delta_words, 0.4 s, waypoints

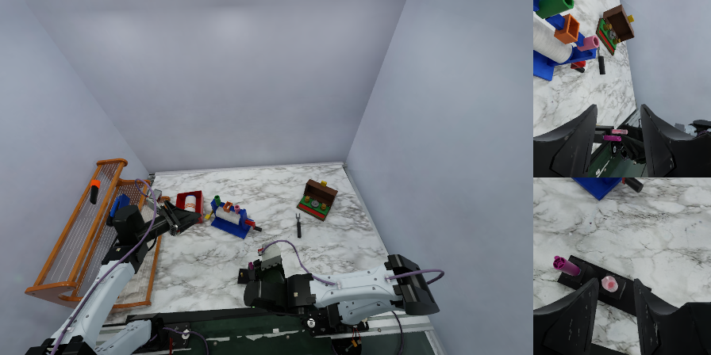R -16 741 266, -29 46 84, 94 -1 33, 36. L -257 628 393, 68 21 70, 40 -91 -12, 43. Camera 879, -1 74 68, 100 2 0

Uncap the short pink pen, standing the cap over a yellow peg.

R left 3 up 1 tipleft 1 close 1 L right 14 up 28 near 23 tipnear 6 ccw 4 tipright 22 open 1
